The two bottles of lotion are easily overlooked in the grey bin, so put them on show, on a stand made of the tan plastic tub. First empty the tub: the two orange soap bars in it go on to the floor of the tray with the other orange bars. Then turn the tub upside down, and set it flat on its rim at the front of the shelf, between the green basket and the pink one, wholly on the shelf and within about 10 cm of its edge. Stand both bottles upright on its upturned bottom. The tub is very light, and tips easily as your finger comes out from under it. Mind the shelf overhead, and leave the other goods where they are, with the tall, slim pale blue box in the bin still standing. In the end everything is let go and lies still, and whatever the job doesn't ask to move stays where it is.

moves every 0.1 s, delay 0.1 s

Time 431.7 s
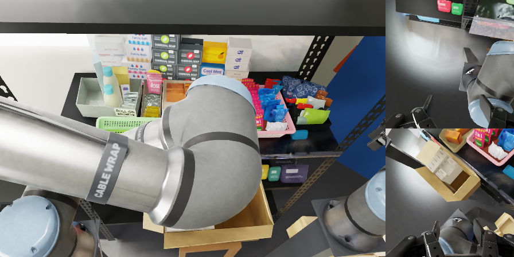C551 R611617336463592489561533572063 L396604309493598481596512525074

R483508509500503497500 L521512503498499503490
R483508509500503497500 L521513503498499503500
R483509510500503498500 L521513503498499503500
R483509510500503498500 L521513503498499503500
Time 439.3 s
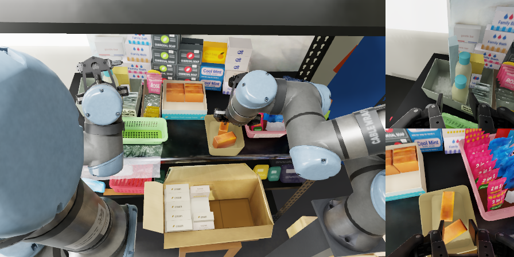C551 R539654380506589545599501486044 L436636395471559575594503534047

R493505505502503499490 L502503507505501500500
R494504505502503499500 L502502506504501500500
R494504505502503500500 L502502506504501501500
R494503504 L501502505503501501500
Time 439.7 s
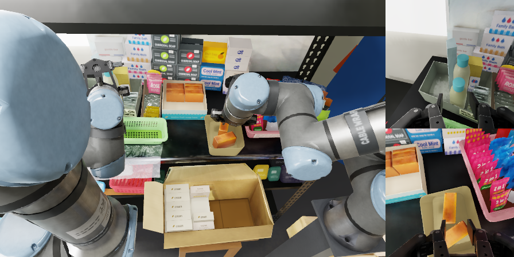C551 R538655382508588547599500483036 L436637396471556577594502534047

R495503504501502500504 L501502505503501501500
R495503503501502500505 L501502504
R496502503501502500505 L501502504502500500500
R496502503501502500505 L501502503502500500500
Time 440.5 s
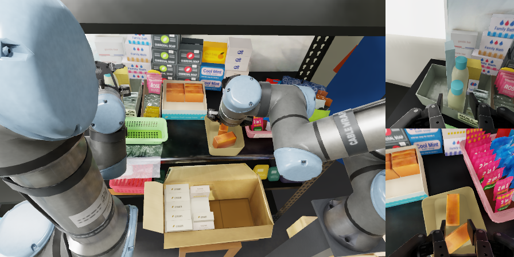C551 R536656383509587548598500481039 L436638398471553580594501533047

R497502503501502500500 L501501504
R497502503 L501501504
R497502503 L500501503502500500500
R497502503 L500501503
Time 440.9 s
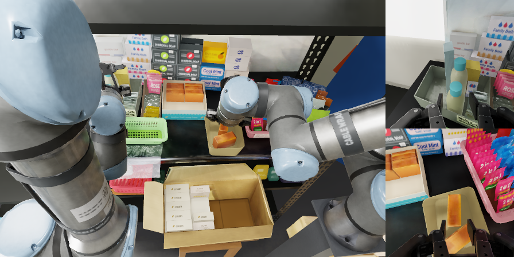C551 R535657383510587548598500480039 L437638399472551581594500533047

R497501503501501500500 L500501502502500500500
R497501502 L500501502
R498500501
hold
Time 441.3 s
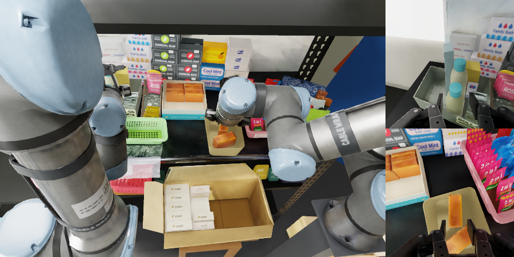C551 R535657384511587549598500479039 L437638400472550582594500533047

hold
hold
hold
hold
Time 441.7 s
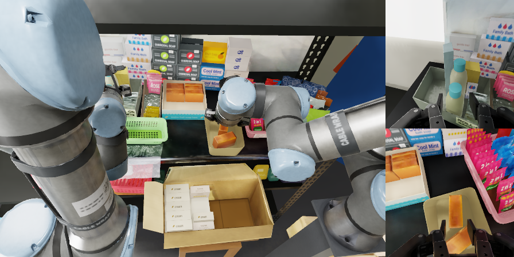C551 R535657384510587549598500479039 L437638400472550582594500533047

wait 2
R501505504
R502510507
R503515510500501500500
R505519512
R505520513
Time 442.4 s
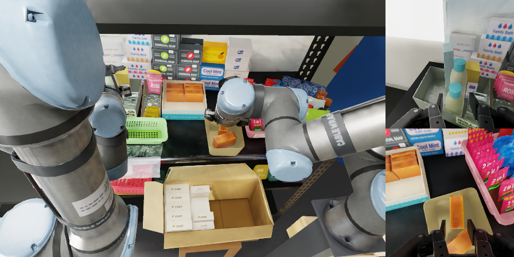C551 R535660386511587549598500478039 L437638400472550582594500533047

R506521514
R506520513
R505520513
R505520513
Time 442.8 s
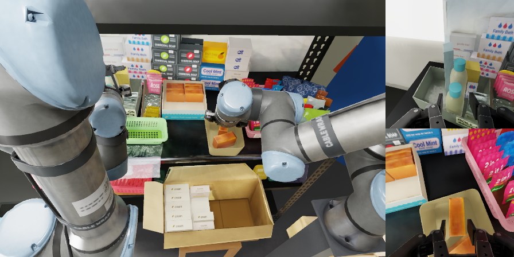C551 R536664388511587549598500478039 L437638400472550582594500533047

R505521513
R504522513
R504522513
R504520511
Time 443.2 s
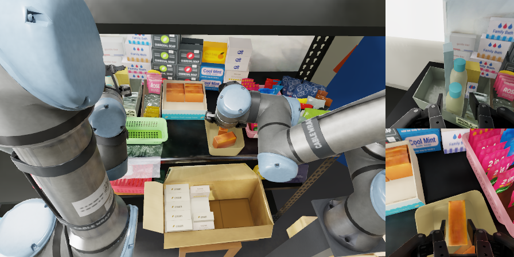C551 R537670392511587549598500478039 L437638400472550582594500533047

R504517510
R503512507500501499461
R503508504500501499461
R502504503500501500461
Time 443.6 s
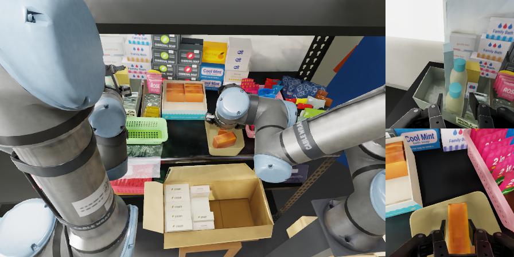C551 R537673393511587549597500478039 L437638400472550582594500533047

R501502502
R501501501500500500471
R501501501500500500475
R501501500500500500475
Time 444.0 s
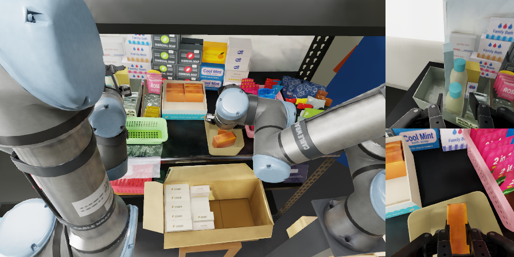C551 R537673394511586549597500477026 L437638400472550582594500533047

R501501500500500500475
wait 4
R502499500
R502498500
R502480500
R502462500
R490446510500495500490
R478435521500490500490
R479448520500490500490
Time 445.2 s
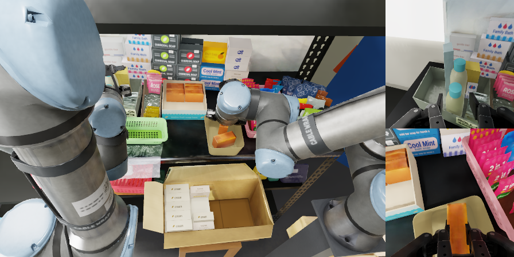C551 R536664395511586549598500479026 L437638400472550582594500533047

R484462517500492500490
R491478510500495500490
R496488506
R498494503
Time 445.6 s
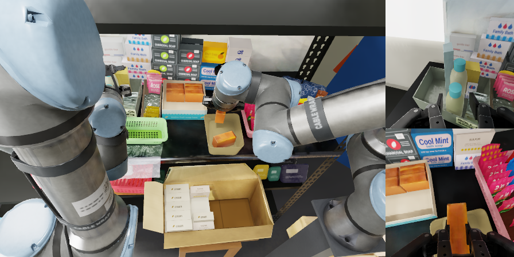C551 R532656399508586550599500486026 L437638400472550582594500533047

R499497501
hold
hold
hold
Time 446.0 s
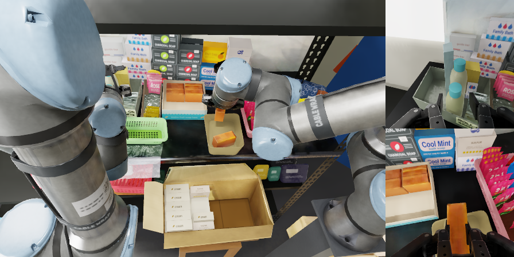C551 R532655399507586550599500486026 L437638400472550582594500533047

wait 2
R496501504500499500490
R492501508500498500490
R487501512500497500490
R484501515500496500490
R482501516500495500490
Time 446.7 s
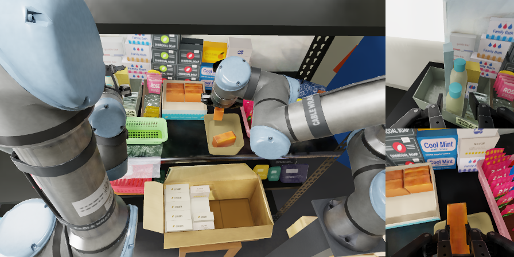C551 R530655401506587550599500488026 L437638400472550582594500533047

R481501517500495500490
R485501513500496500490
R485500513500496500490
R485500513500496500490
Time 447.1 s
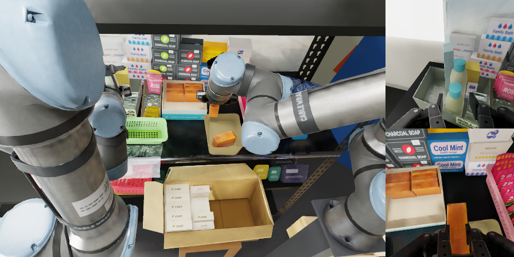C551 R526655404504587550600500492026 L437638400472550582594500533047

R484500515500495500490
R483501516500495500490
R482501517500495500490
R481501517500495500490
